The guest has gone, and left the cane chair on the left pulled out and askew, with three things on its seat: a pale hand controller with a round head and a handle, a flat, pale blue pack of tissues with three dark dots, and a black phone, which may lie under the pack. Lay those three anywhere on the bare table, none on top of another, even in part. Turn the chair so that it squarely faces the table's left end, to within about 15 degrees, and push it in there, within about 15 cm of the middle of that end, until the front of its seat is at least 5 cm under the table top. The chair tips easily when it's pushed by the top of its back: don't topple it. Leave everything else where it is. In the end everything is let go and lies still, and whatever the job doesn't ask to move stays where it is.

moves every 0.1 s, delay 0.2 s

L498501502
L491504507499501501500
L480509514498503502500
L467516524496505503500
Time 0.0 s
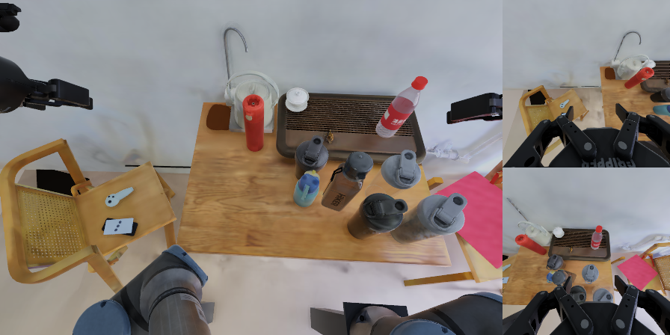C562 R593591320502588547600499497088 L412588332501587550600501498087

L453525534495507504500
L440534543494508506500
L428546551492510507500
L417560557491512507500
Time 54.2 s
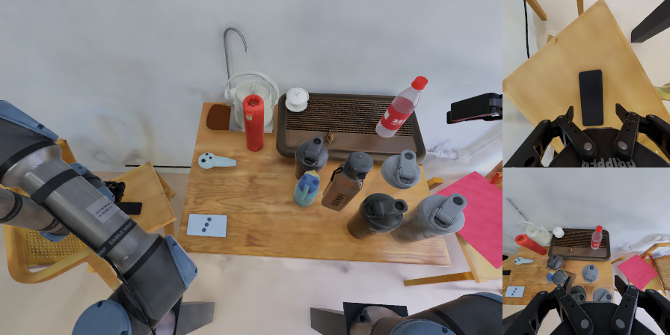C562 R593591320502588547600499497087 L342764343500600497496497400087

L500516502
L500516501
L500516501
L500515501
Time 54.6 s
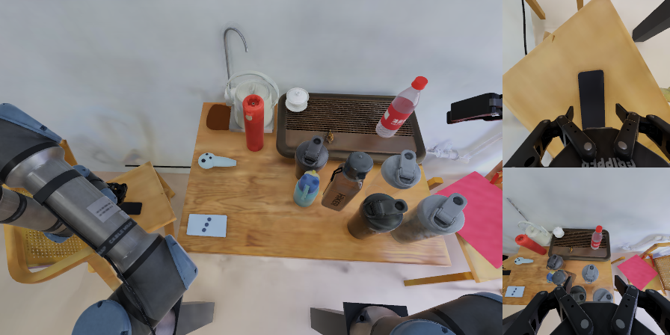C562 R593591320502588547600499497087 L342769343500600497496497400087

L499514501
L499514501
L499510501
L500508501
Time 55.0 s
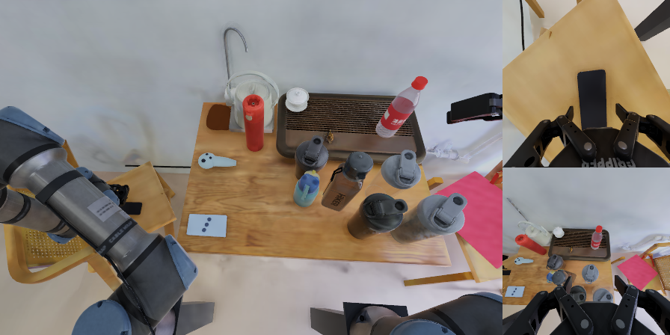C562 R593591320502588547600499497087 L342772343500600497496497400087

L500506501
L500504501500500500488
L500502501500500500488
L499500501500500500476
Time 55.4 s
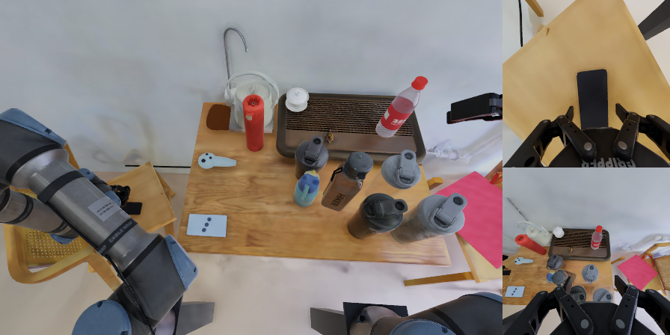C562 R593591320502588547600499497087 L342774343500600497496497400087

L499498501500500500476
L499496501500499500474
L500494501500499500476
L499493501500500500471
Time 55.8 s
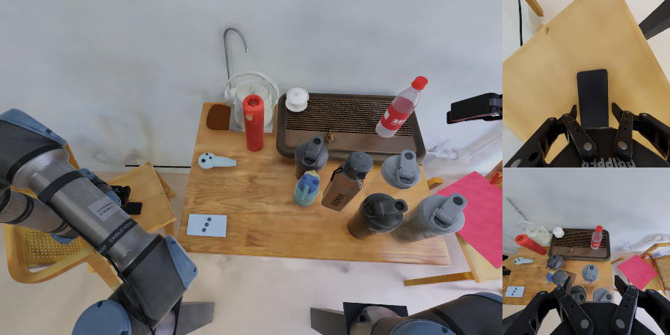C562 R593591320502588547600499497087 L342774343501600497496497400065

L500492501500500500473
L500490501500500500460
L500489501500500500460
L500485501500500501460
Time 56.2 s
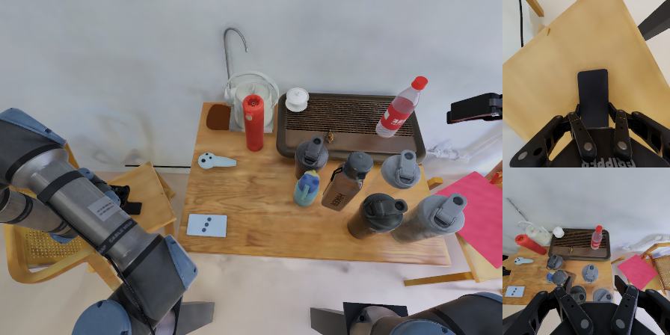C562 R593591320502588547600499497087 L342773344501600497497497400060

L500481501
L500484501
L500488501
L500492500
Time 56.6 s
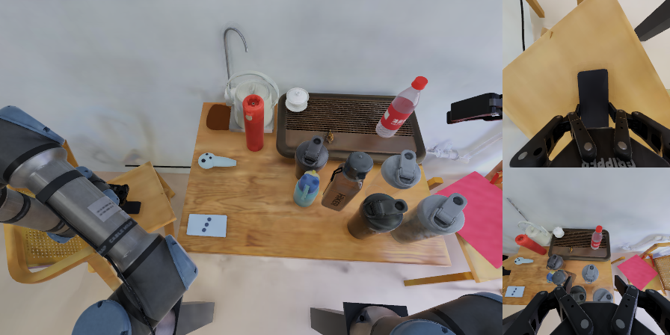C562 R593591320502588547600499497087 L342770344500600497497497400060

L500495500
L500497500
hold
hold
